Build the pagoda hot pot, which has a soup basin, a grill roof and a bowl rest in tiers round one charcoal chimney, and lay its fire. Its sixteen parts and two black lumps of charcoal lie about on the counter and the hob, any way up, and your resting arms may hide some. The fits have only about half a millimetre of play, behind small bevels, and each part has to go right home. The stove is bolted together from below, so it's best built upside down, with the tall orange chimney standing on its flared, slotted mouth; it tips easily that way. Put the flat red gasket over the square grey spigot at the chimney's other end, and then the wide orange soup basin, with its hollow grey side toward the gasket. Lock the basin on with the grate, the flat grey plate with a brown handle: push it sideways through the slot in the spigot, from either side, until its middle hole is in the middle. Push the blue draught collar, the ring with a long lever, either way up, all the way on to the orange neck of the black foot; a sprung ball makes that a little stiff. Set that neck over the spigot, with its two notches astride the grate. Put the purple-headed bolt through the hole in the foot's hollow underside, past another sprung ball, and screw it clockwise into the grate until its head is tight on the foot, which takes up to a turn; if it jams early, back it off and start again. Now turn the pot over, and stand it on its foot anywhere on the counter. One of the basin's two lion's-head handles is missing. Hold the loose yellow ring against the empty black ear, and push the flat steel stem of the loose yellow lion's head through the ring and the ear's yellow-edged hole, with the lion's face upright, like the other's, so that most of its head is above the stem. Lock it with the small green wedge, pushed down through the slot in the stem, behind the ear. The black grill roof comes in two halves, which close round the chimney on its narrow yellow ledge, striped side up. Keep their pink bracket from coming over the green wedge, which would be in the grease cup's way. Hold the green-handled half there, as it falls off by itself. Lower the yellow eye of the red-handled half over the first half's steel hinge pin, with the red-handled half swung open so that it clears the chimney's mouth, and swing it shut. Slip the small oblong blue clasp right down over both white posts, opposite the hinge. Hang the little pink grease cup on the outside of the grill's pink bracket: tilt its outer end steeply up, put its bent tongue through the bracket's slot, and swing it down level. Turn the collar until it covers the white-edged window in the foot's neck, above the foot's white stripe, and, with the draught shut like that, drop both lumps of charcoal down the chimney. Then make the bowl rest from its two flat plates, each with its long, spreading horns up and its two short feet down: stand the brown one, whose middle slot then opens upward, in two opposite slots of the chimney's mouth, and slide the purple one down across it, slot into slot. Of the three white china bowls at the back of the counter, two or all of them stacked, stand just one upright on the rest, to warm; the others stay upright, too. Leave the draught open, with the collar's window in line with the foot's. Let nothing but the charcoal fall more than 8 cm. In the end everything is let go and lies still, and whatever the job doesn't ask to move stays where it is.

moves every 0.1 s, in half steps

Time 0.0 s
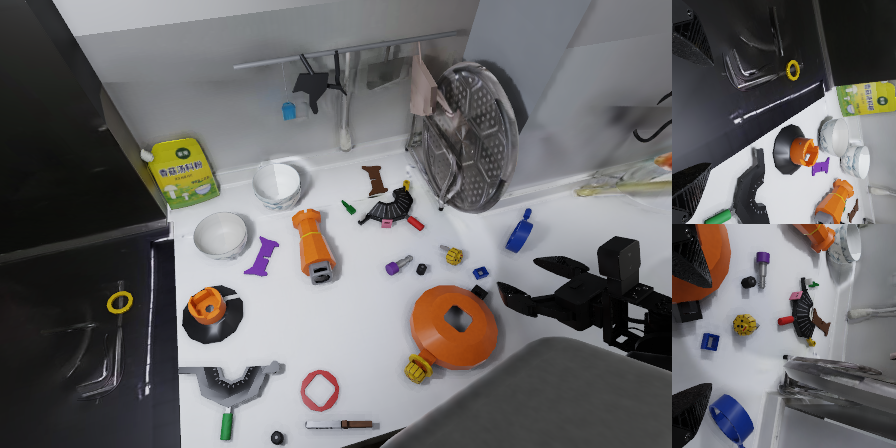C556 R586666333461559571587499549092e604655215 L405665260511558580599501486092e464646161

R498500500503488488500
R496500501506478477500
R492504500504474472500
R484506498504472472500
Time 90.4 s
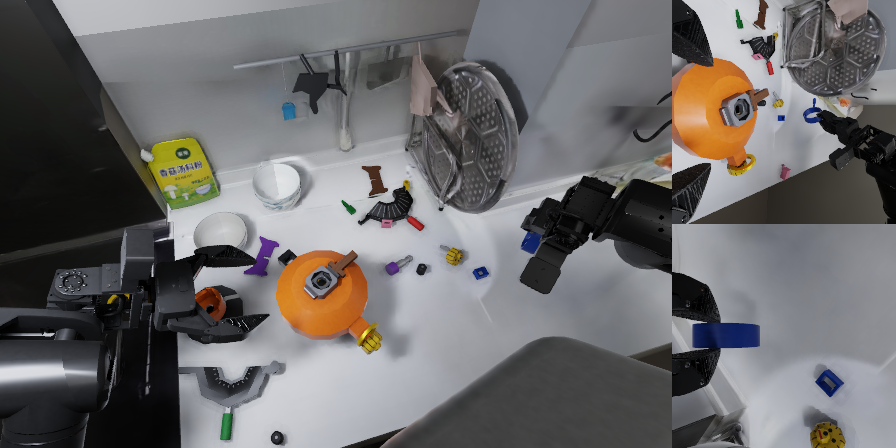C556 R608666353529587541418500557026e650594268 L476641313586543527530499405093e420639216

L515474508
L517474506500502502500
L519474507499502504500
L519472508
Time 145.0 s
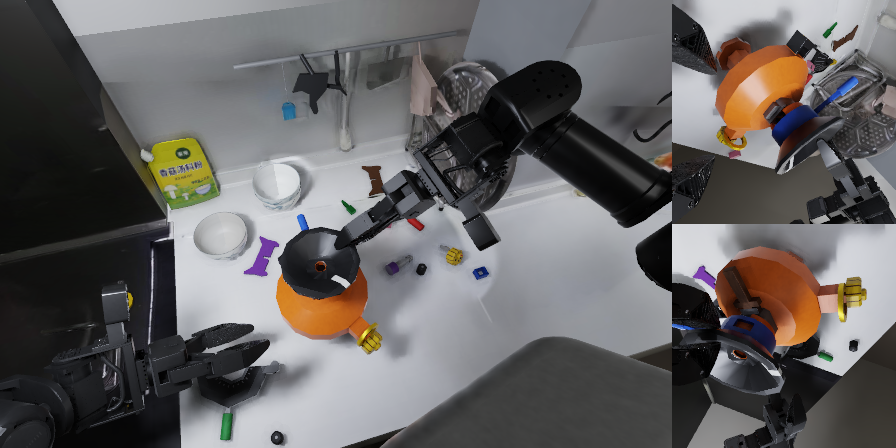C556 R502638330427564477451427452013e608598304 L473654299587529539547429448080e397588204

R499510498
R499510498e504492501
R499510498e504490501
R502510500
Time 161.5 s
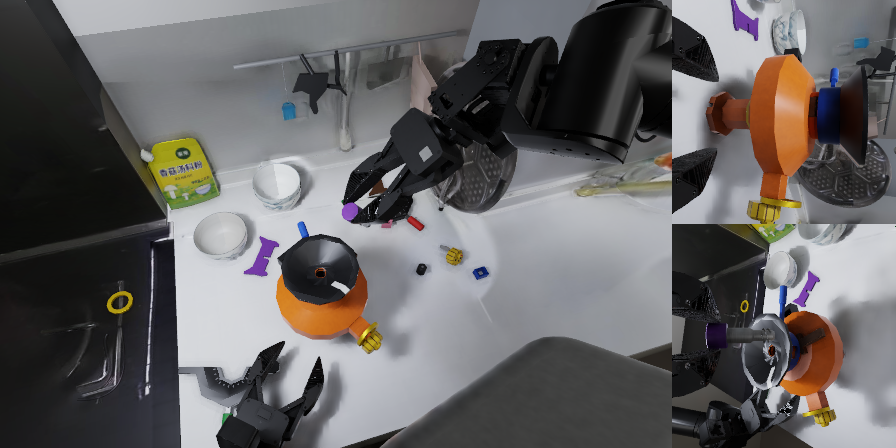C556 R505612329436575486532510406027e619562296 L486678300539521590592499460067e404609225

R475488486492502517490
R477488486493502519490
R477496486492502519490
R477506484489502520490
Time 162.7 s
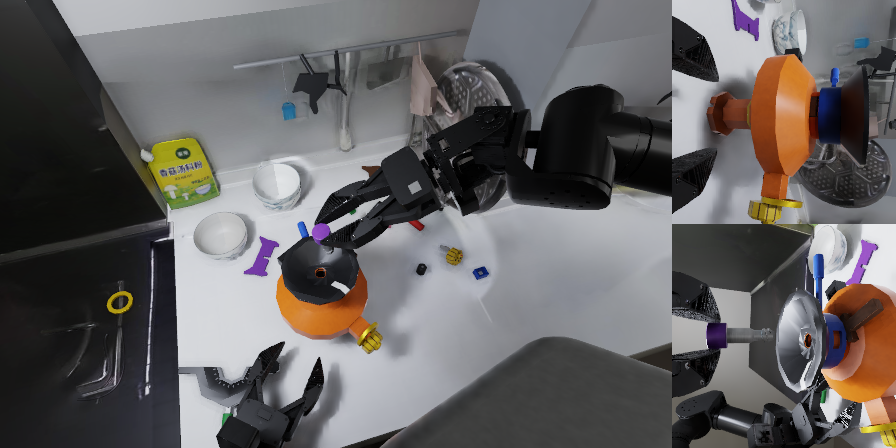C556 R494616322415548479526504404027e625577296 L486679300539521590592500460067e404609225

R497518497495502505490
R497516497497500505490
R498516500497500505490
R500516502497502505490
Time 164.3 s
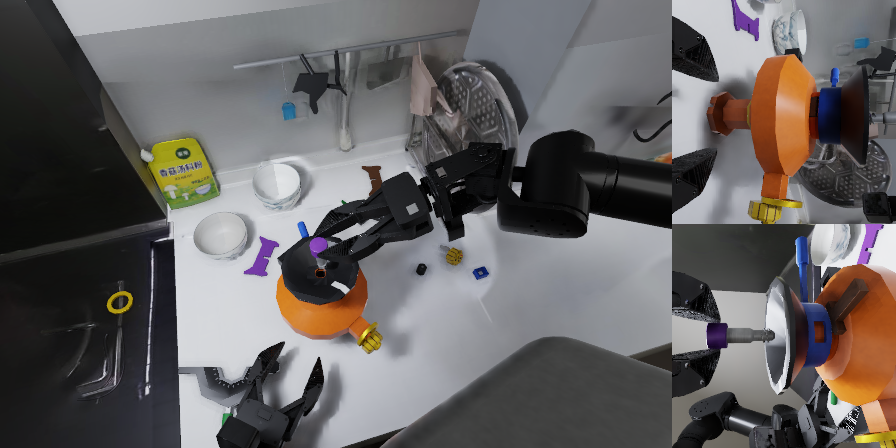C556 R493624321410536476525499403027e627585296 L486679300539521590592500460067e404609225

R498512500
R498506501
R500502502
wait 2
L505502512
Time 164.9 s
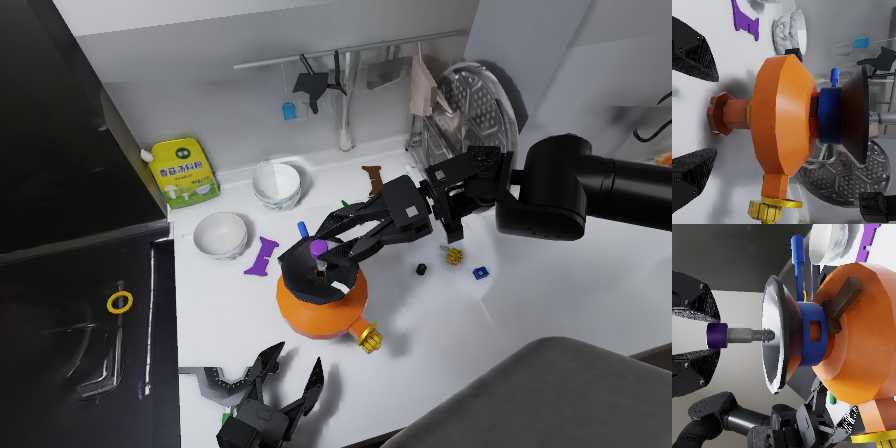C556 R493625321410536476525499403027e627586296 L486679300539521590592500460067e404609226

L509504523
L514504528
L516504526
L517506525
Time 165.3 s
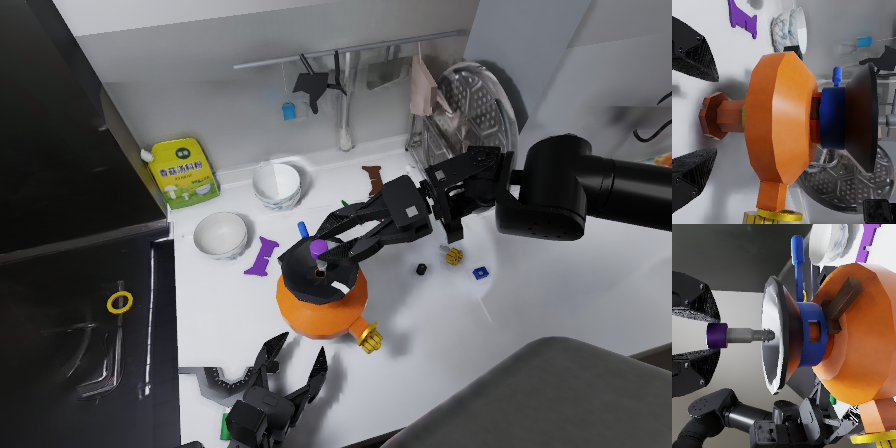C556 R493625321410536476525499403027e627586296 L487680306538521590592500461067e406611230

L515506524
L513504522
L515504524
L516504526
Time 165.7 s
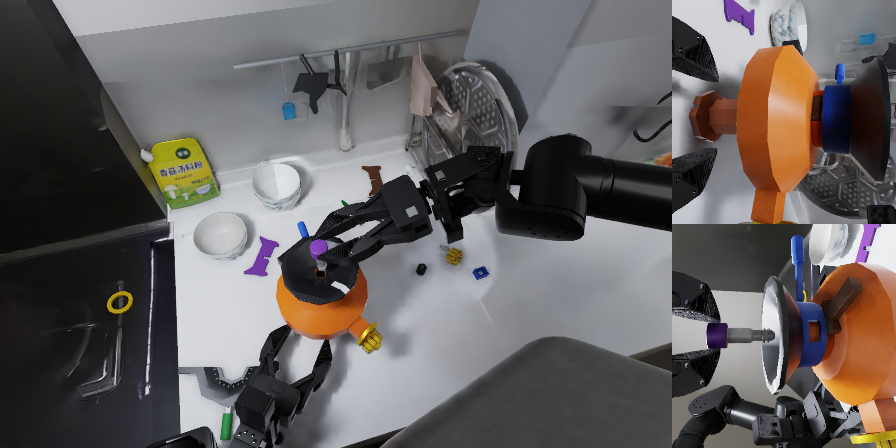C556 R493625321410536476525499403027e627586296 L489681311538521590592500461067e408612233

L516504526
L515504522
L513504515
L511504515
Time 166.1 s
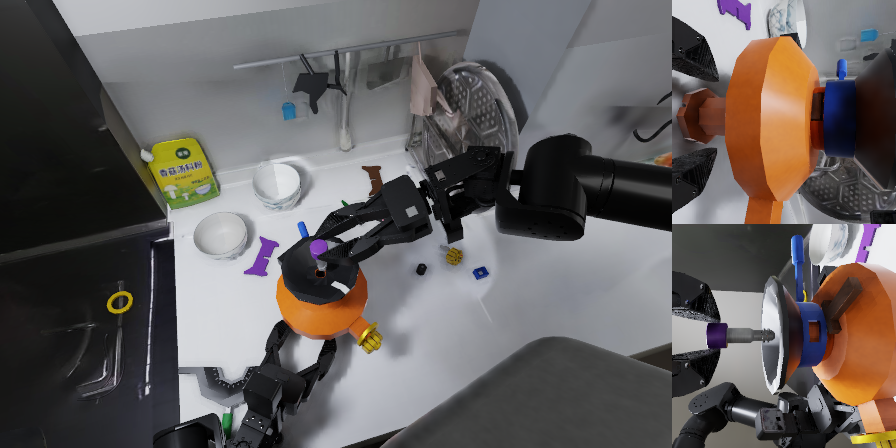C556 R493625321410536476525499403027e627586296 L491682315538521590592500461067e410613237

L510504517
L512502517
L513502515
L511502513
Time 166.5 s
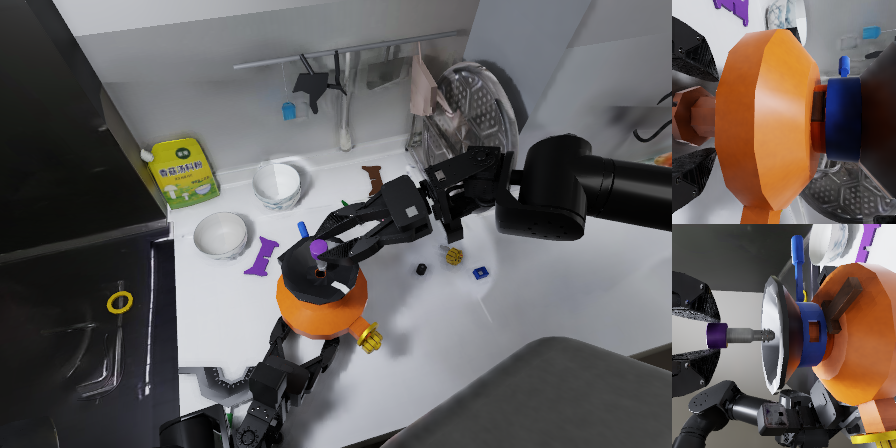C556 R493625321410536476525499403027e627586296 L493683318538521590592500461067e411614239

L508502508
L508502508
L508504508
L508502510
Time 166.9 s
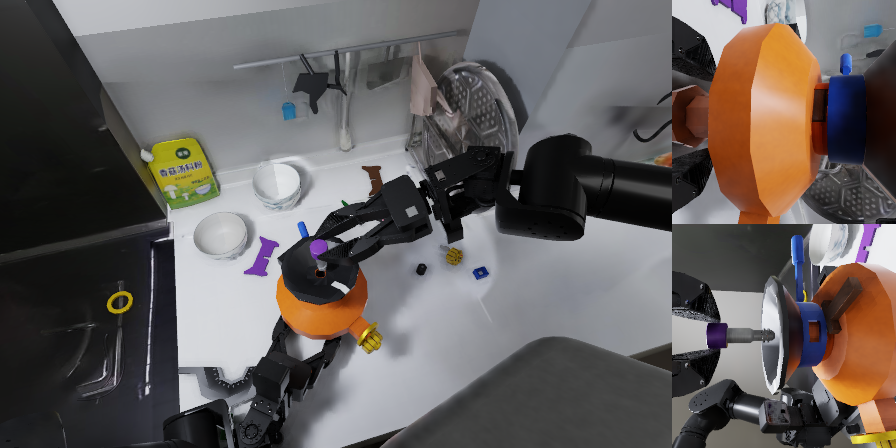C556 R493625321410536476525499403027e627586296 L494683320539521590592500461067e412615240

L508502508
L508500508
L509502506
L507502506
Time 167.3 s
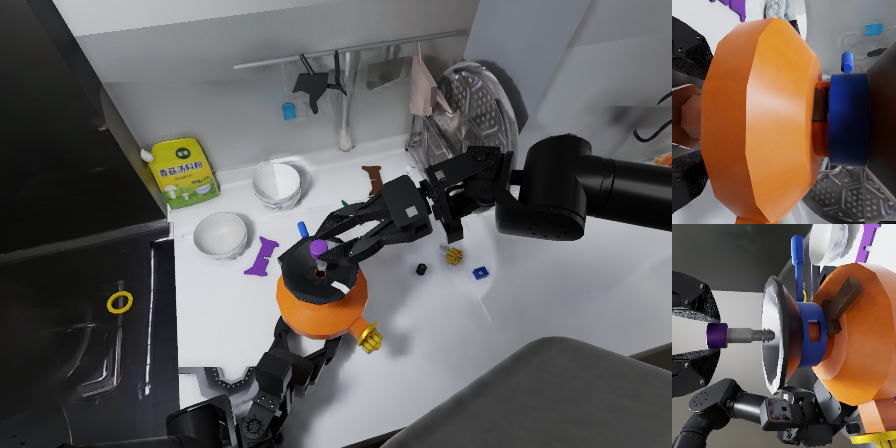C556 R493625321410536476525499403027e627586296 L494684322539521590592500461067e413615241

L507502506
L506500508
L507500506
L507500506
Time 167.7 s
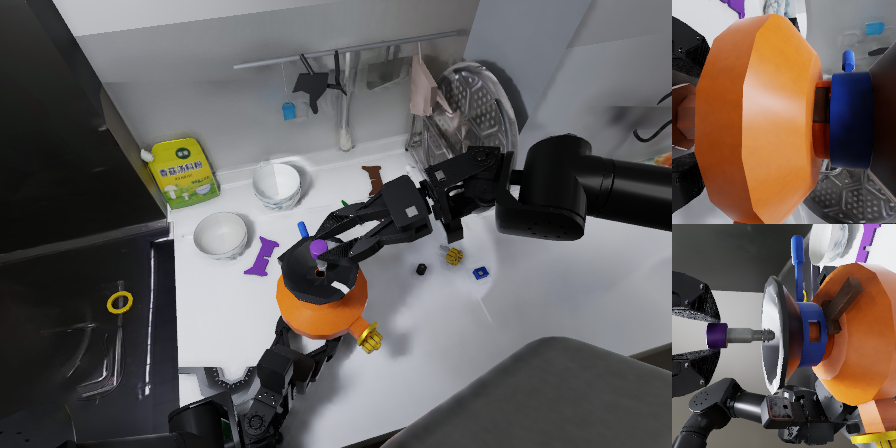C556 R493625321410536476525499403027e627586296 L495684323539521590592500461067e414616242

L507502506
L509502506
L509502506
L509500506
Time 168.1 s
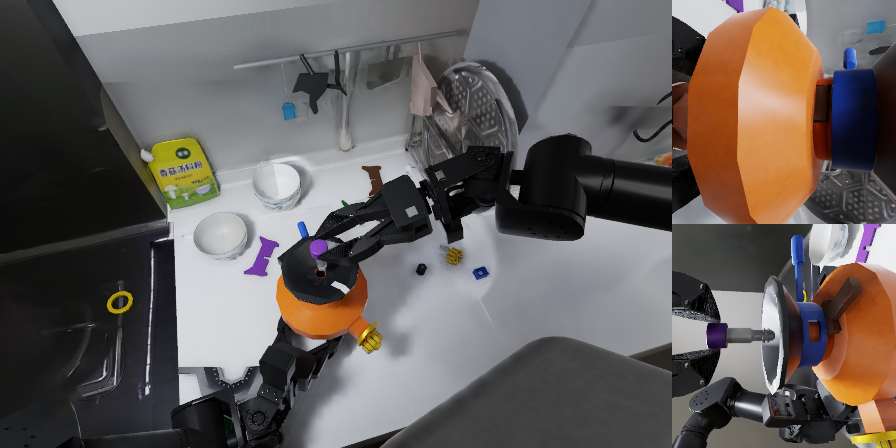C556 R493625321410536476525499403027e627586296 L495684325539521590592500461067e414616243

L505500503
L504500501500500500460
L504500501500500500460
L504500501500500500460
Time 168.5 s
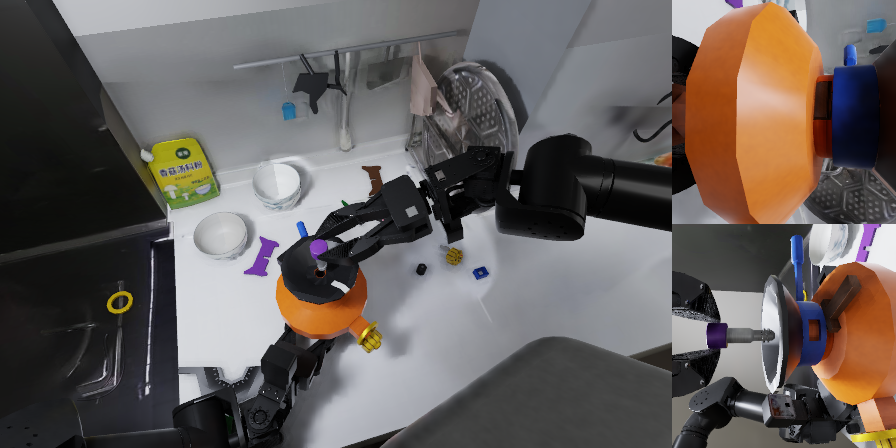C556 R493625321410536476525499403027e627586296 L496684325539521590592500461046e415616243

L502500500500500500460
L502500500500500498460
L502500500500500498460
hold
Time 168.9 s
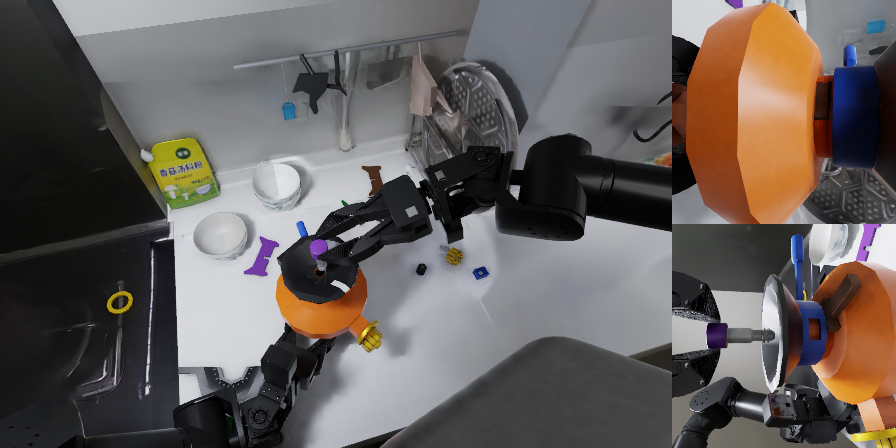C556 R493625321410536476525499403027e627586296 L496684325538520590592500461046e415616243

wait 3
R498508501499498506490
R498516501500496508490
R502520500
R502512500
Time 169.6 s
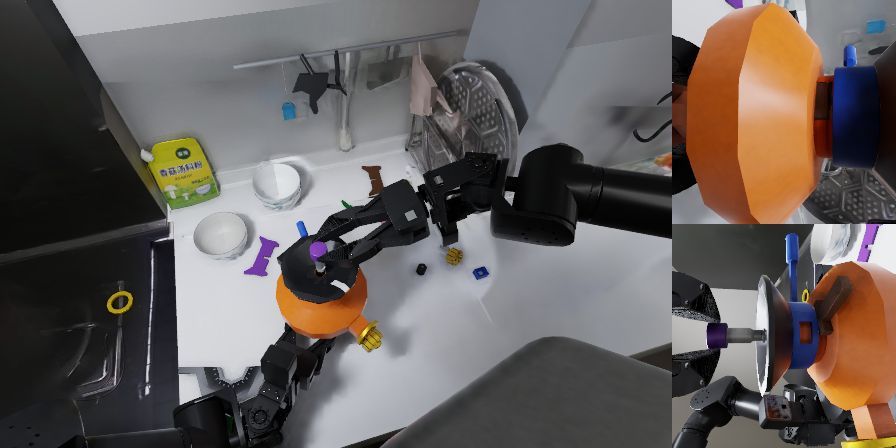C556 R493627322409533475526500404027e626588296 L496684325538520590592499461046e415616243

R500506500
R500508498
R500510498
R500510498
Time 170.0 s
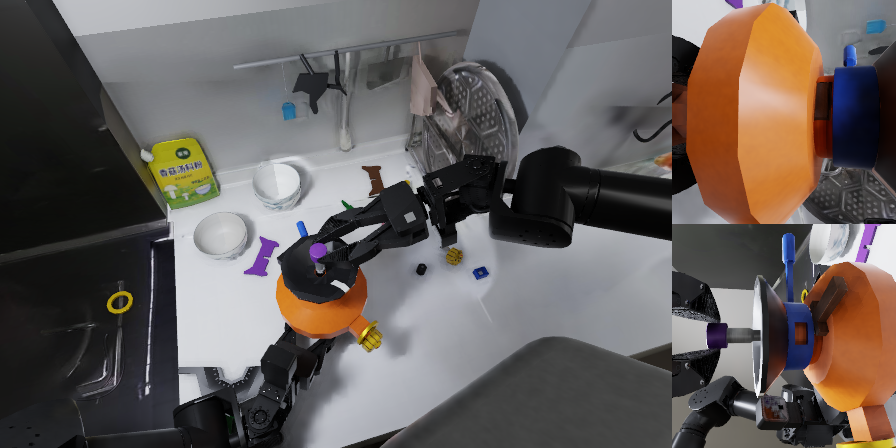C556 R493629322409533475527500404027e626589296 L496684325538520590592499461046e415616243

R500510498
R500508498
R500508500
R500506500
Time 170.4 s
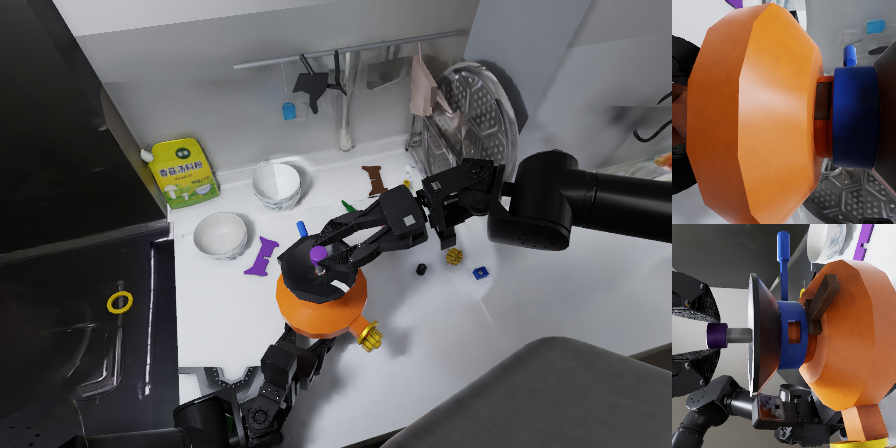C556 R493630322409532475527500404027e626590296 L496684325538520590592499461046e415616243

hold
hold
hold
hold
R502508500
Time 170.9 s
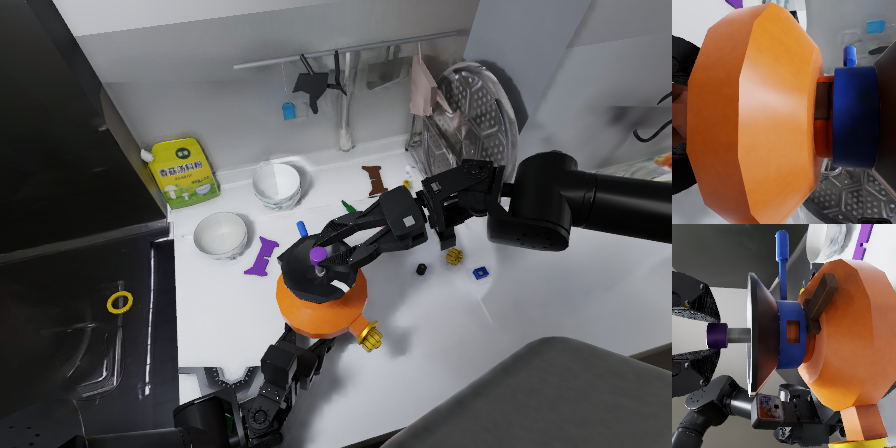C556 R493631322409532475527500404027e626590296 L496684325538520590592499461046e415616243

R502516500
R501522502
R501522502
R500514500
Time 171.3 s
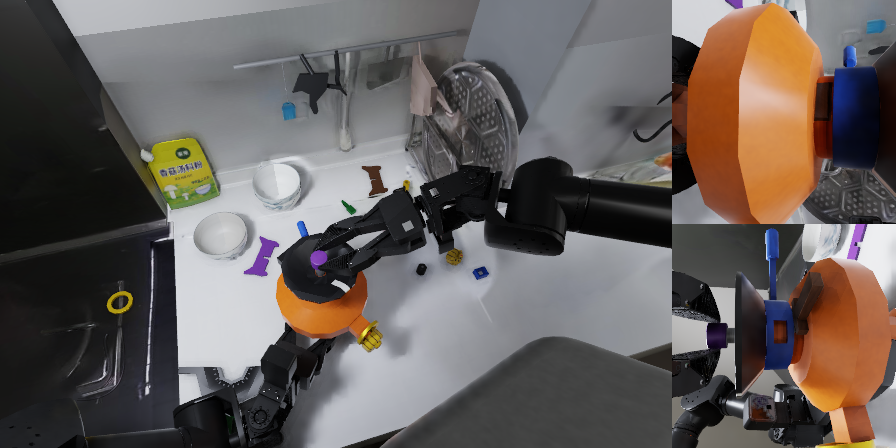C556 R493634322409532475527500404027e625591296 L496684325539520590592499461046e415616243

R500512500500500502490
R501512502
R502514500
R500508498
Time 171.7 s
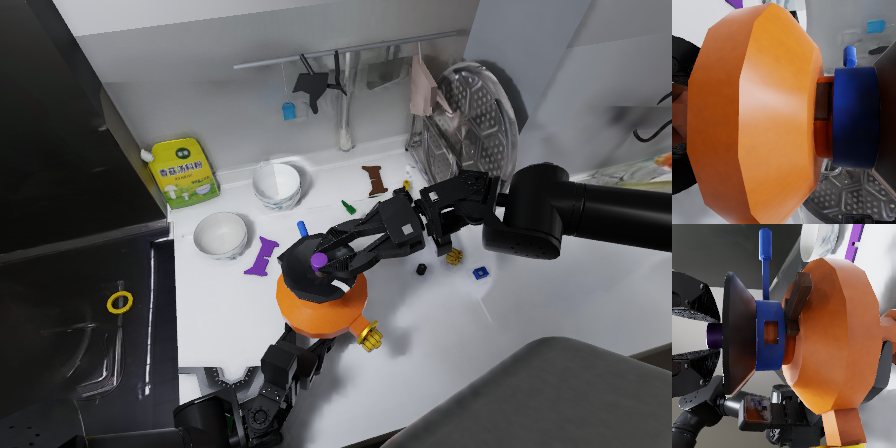C556 R493636322409531474527500404027e625593296 L496684325539520590592499461046e415616243

R500508500
R500508500
R502508500
R502506500
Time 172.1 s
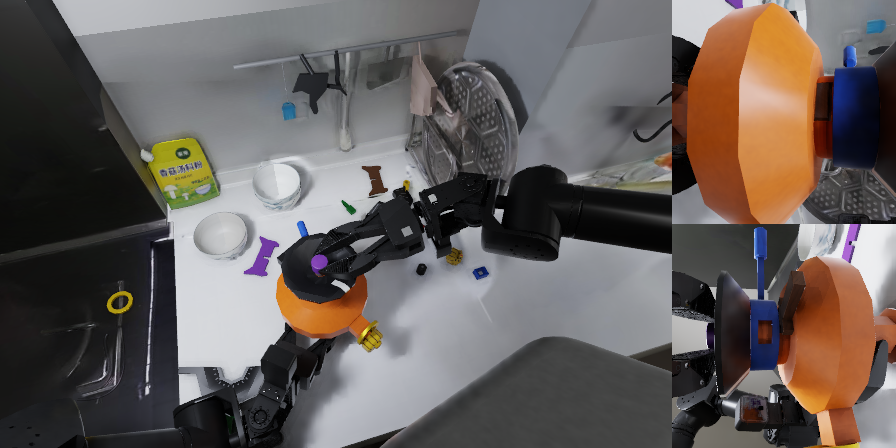C556 R493637322409531474527500404027e625593296 L496684325539520590592499461046e415616243

hold
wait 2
R500500500500500500517
R500500500500500500517
R500500500500500500514
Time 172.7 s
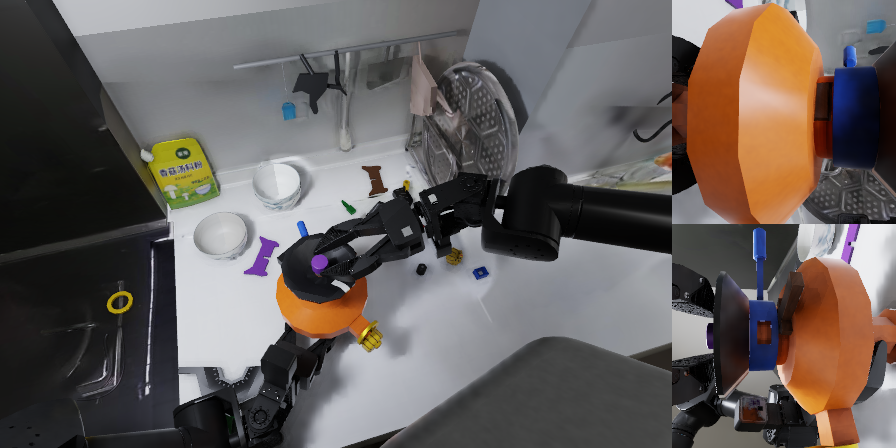C556 R493637322409532475527500404038e625593296 L496684325539520590592499461046e415616243

R500500500500500500506
hold
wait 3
R500474500501500494500
R500450500503500488500
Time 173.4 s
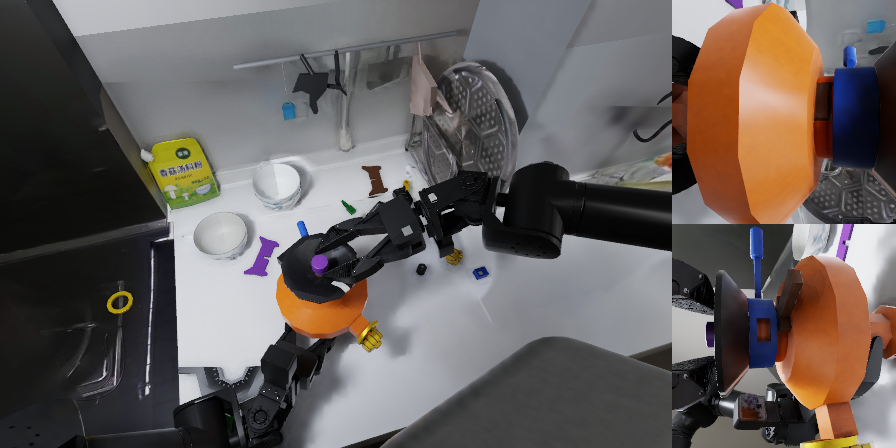C556 R494636322410535474527499404041e625591297 L496684325539520590592499461046e415616243

R496450501509500480500
R498476501511500470500
R497488497512498468500
R494486499514498468500
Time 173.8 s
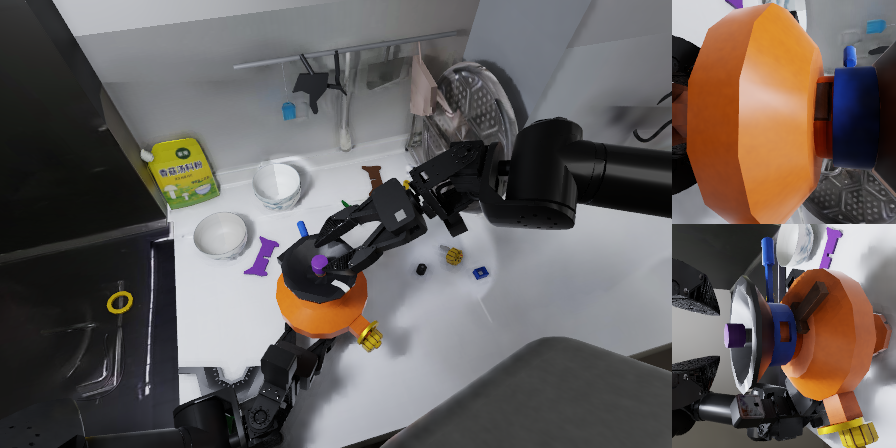C556 R494633322420556478526499403042e621580299 L496684325539520590592499461046e415616243

R494488499512498468500
R494488499512498468500
R496490501512498468500
R498490501512498468500
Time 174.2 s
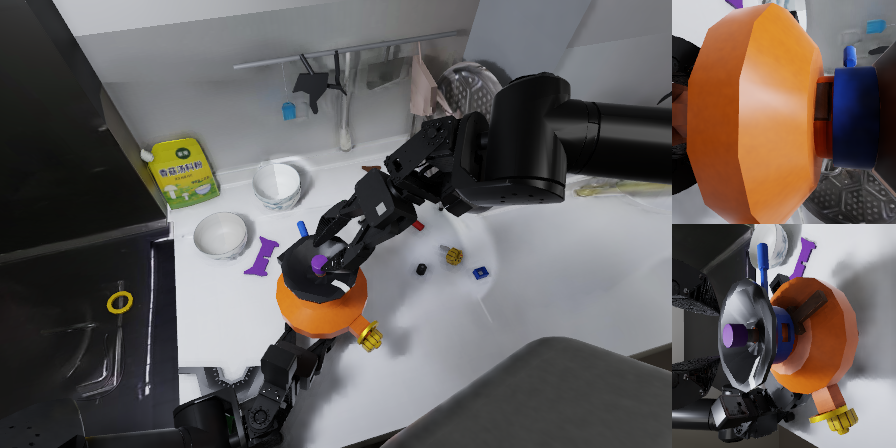C556 R494633322437575482527500404042e610569302 L496684325539520590592499461046e415616243

R498492500512498466500
R498494500510500465500
R496492499510500467500
R498494501512498468500
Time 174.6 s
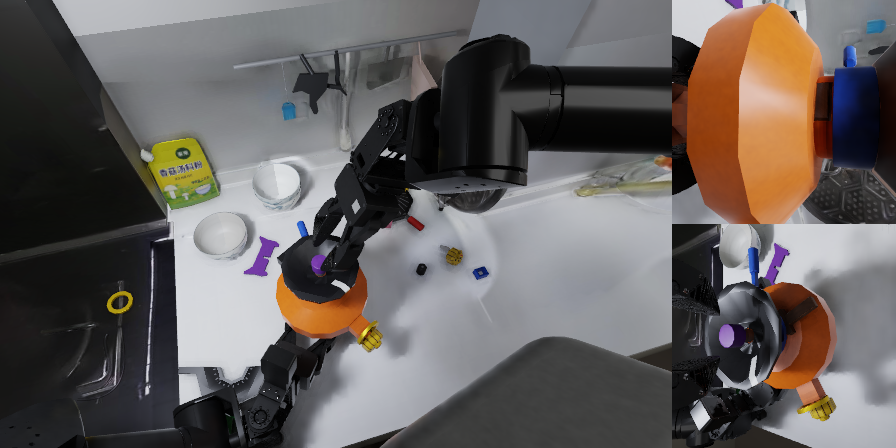C556 R494632322458590488527500404042e595558303 L496684325539520590592499461046e415616243

R498494500512498466500
R500494502510500465500
R498498501510500465500
R499506504512500466500
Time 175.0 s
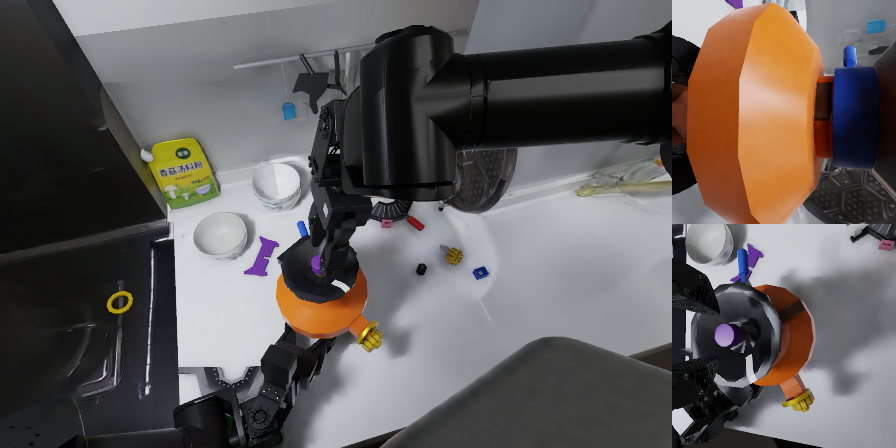C556 R494633322482598495527500404042e576549300 L496684325539520590592499461046e415616243

R500508502512500466500
R501508502510500465500
R500504502509476480500
R499500504503454495500
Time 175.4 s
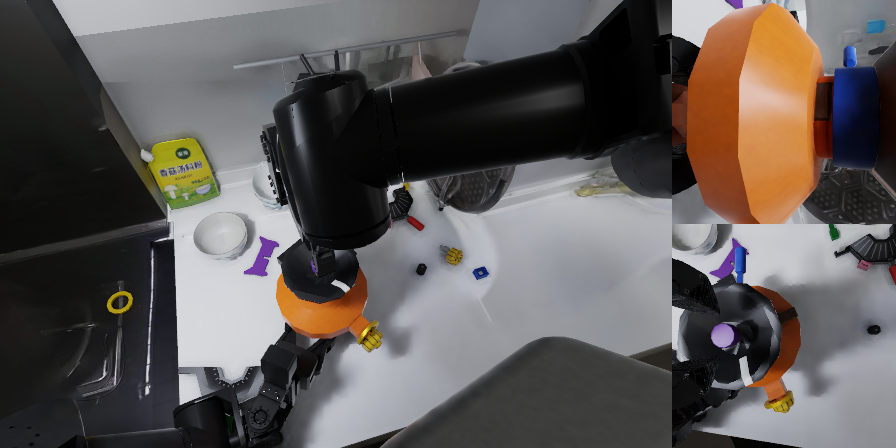C556 R493634322499600500539500408042e563546295 L496684325539520590592499461046e415616243

R507498504500440498500e543496510
R510500502500432498500e548504515
R507504496498428500500
R507504497500426500500
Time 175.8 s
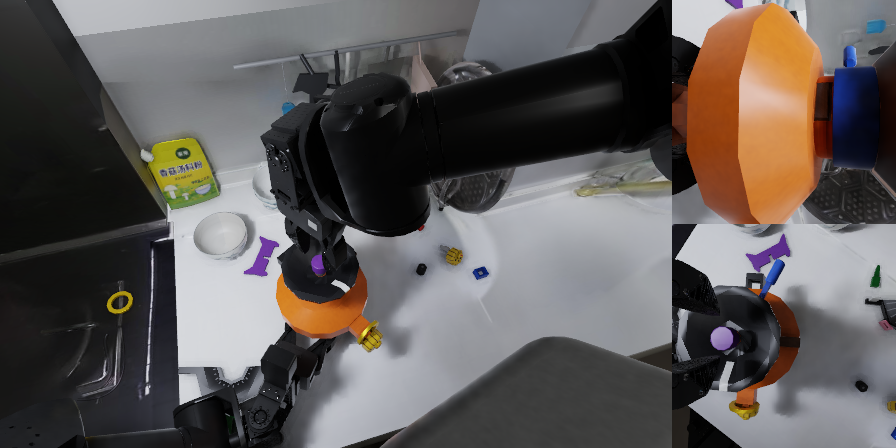C556 R493634322499600501580501441042e571546298 L496684325539520590592499461046e415616243

R508502502500426498500
R506502501499428498500
R503502503498428500500
R503502503500428500500
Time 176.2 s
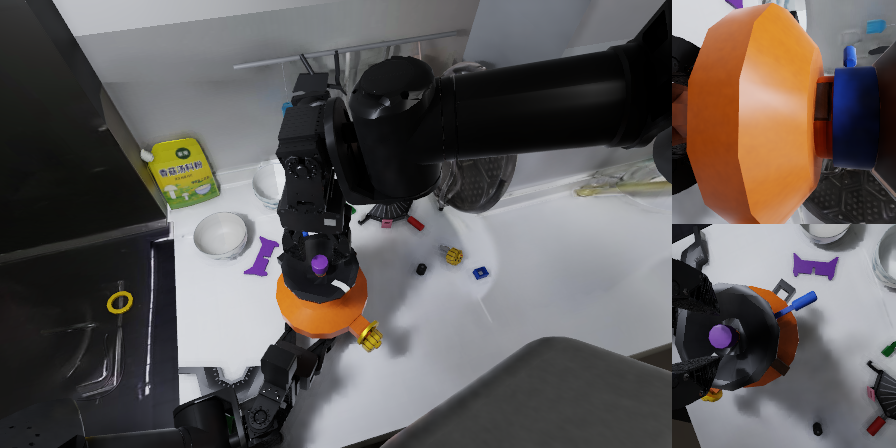C556 R494634322500600500600500494042e575551301 L496684325539520590592499461046e415616243

R501500504500428500500
R499498504498428501500
R497500503498428501500
R497500503500428500500e452520501
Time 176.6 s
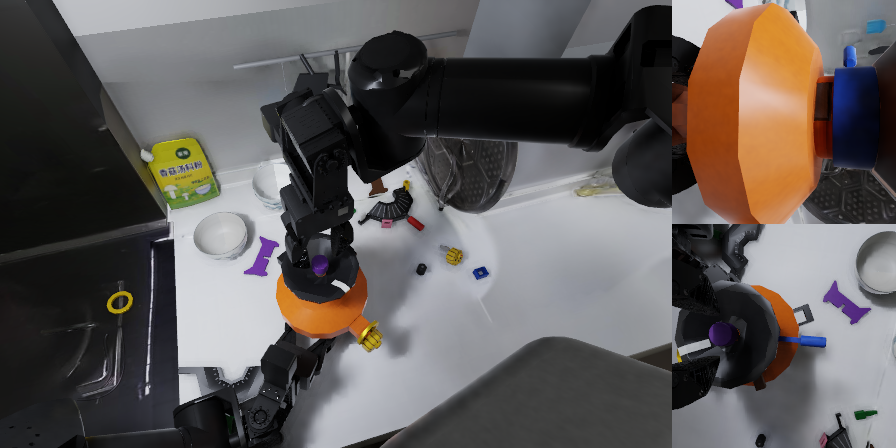C556 R495634321500600500587500548042e571558303 L496684325539520590592499461046e415616243

R495500503500438500500e448514494
R497498505502450500500
R495500503500456502500
R492498498498460501500
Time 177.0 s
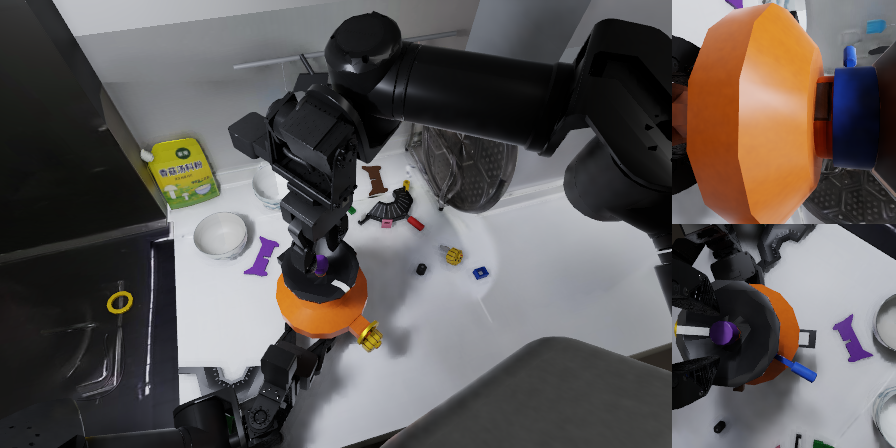C556 R495634322501600500562499578042e563561303 L496684325539520590592499461046e415616243

R492498500500480502500
R492498500
hold
hold
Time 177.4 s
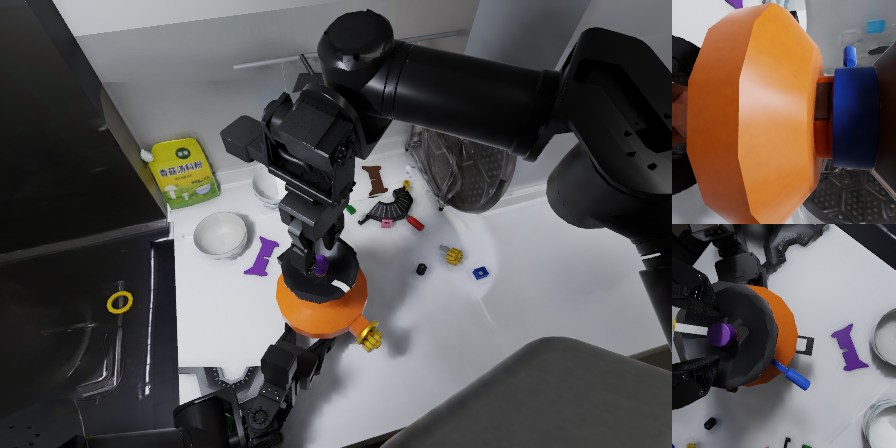C556 R495634322500600500558500581042e560564302 L496684325539520590592499461046e415616243

hold
R499510498
R500520498
R502518499
R500514498
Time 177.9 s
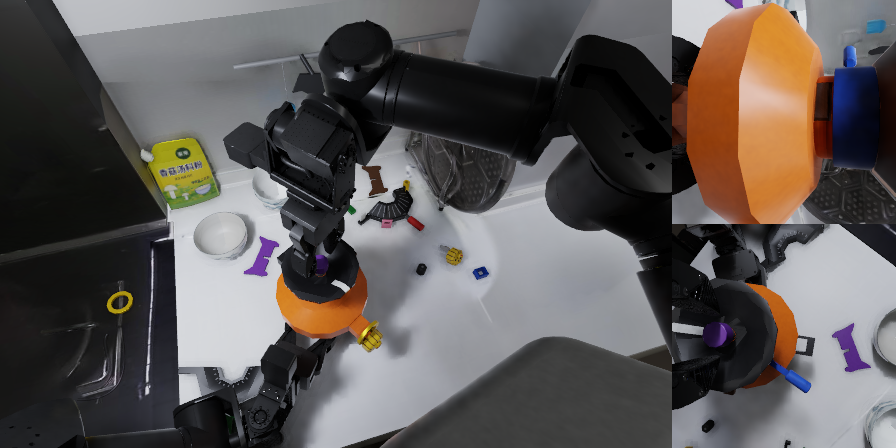C556 R495637322500600500558500581042e561565303 L496684325539520590592499461046e415616243

R498512500e506522508
R499508498e504520507
R497504495498500501460
R499500498500500502460
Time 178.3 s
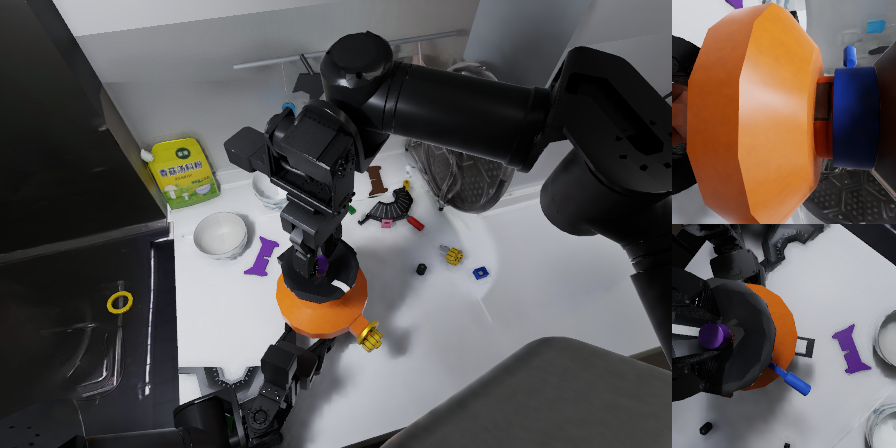C556 R494639322500600500558500581029e561568304 L496684325539520590592499461046e415616243

R502500500500500500469
R502500500500500500474
R502500500500500500474
R500500500500500500474
R500504500
R500508500
R500512500
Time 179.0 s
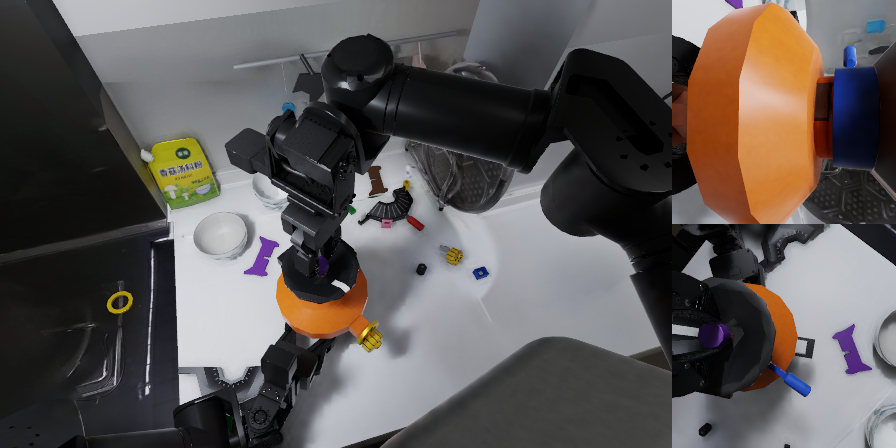C556 R494640322500600500558500581027e562569304 L496684325539520590592499461046e415616243

R500514500
R500508500
hold
hold
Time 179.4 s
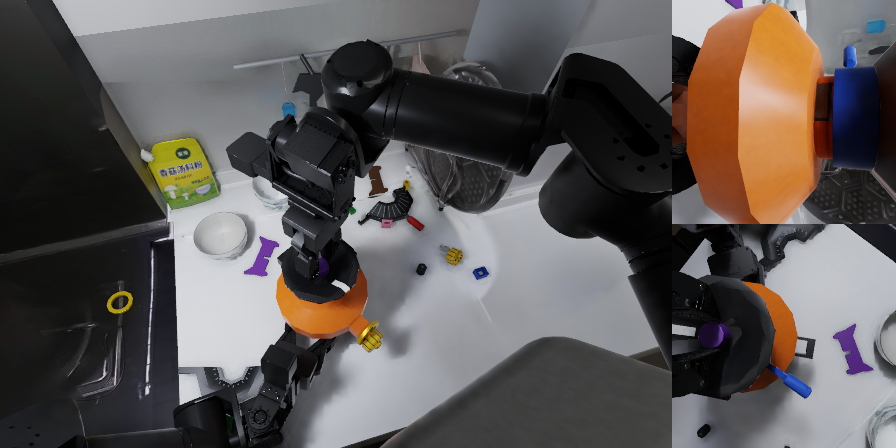C556 R495641322500600500558500581027e562569305 L496684325539520590592499461046e415616243

hold
R500500500500512500490
R500500500500524500490
R502500500500530500490
R502500500500532500490
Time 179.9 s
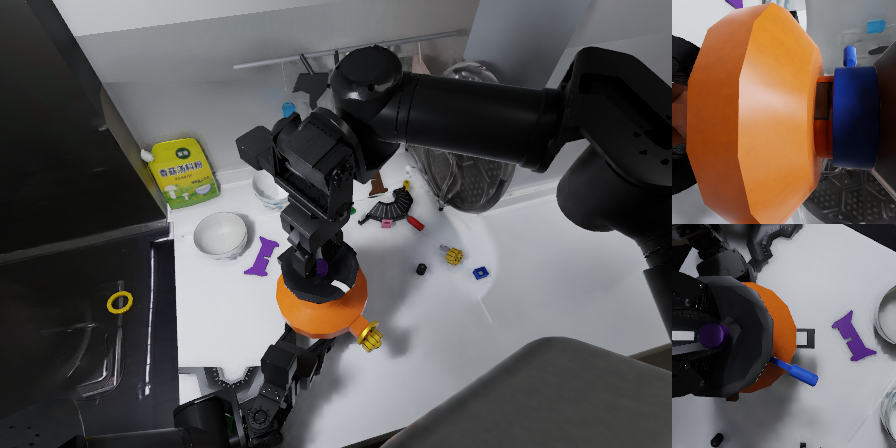C556 R494641322499600500572501569027e566567305 L496684325539520590592499461046e415617243

R502500500500536500490e524462495
R502500500500538498490e521454490
R504500501500542498490
R504500501500546500490
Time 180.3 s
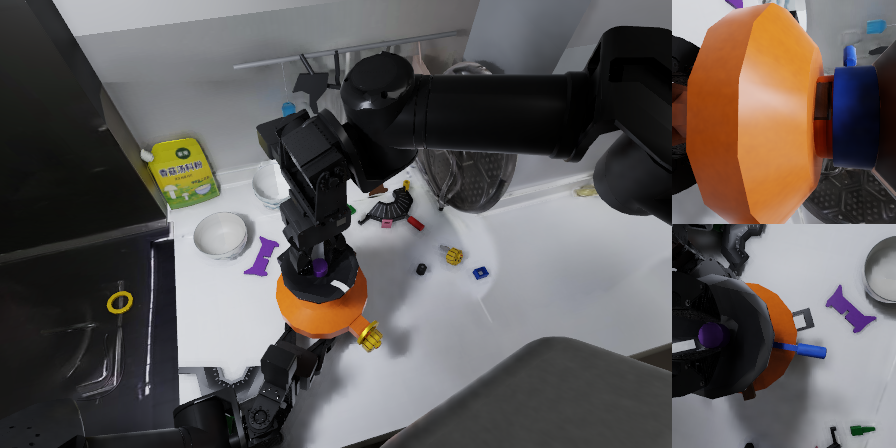C556 R494641322499600499590501544027e571560304 L496684325538520590592499461046e415617243

R504500499500546500490
R502500499502546499490e513462487
R502500499502546499490e508462485
R504500501500546498490
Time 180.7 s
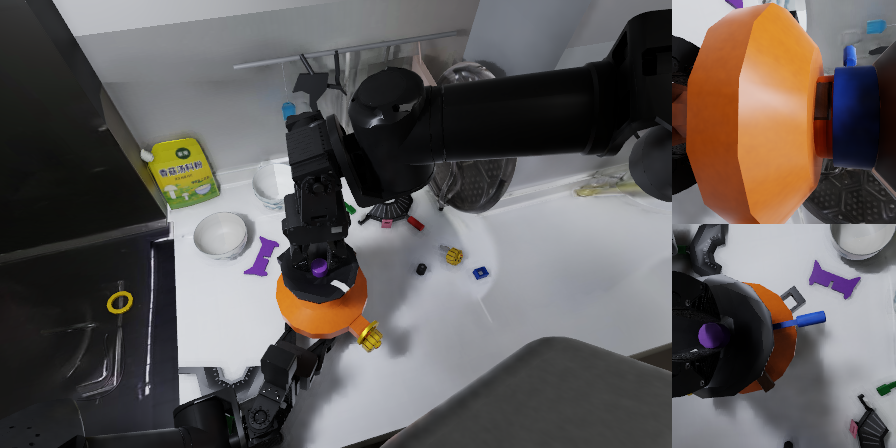C556 R494641322499600500599500510027e575555303 L496684325538520590592499461046e415617243

R502500499500546500490
R502500499500546500490
R502500499500546500490
R502500499500548500490
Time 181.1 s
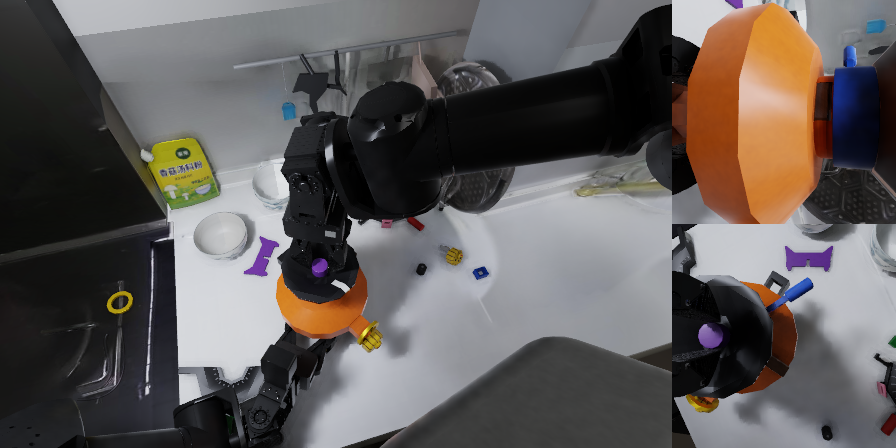C556 R494642322499600500597501474027e575551301 L496684325539520590592499461046e415617243

R500500498500546498490
R500500498500546498490
R500500498502546500490e487504501
R500500498500546500490e487510503
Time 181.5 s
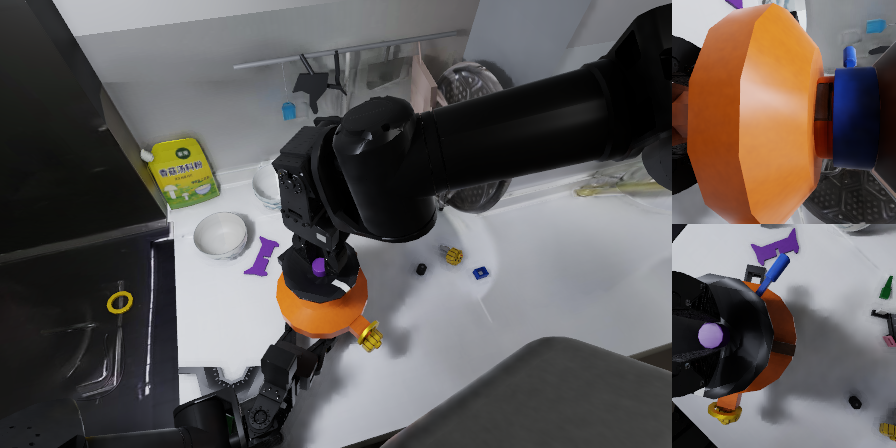C556 R495642322499600501581501442027e572550300 L496684325539520590592499461046e415617243

R499502496498546500490
R497502497500546500490
R497500497500546500490
R497500497500544500490
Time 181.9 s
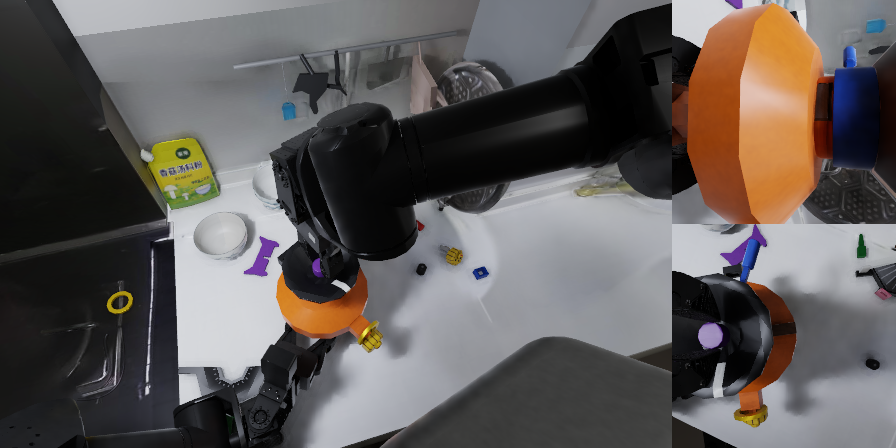C556 R495642322500600501556501417027e568551300 L496684325539520590592499461046e415617243

R497500497500540500490e478524507
R497502497500536500490e480528508
R497502497498534501490
R497500497498534501490
